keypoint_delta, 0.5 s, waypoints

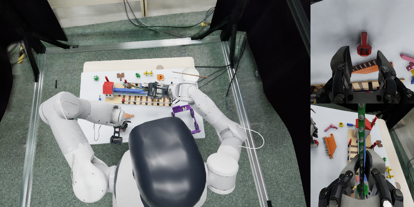R -52 1007 440, -90 38 22, 11 -29 95, 9. L -212 1210 277, -2 100 -2, -99 -2 17, 47. Camera 1235, 0 94 34, 100 0 0

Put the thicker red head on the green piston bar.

R500500500501498508499503491 L499512500495499501504500500
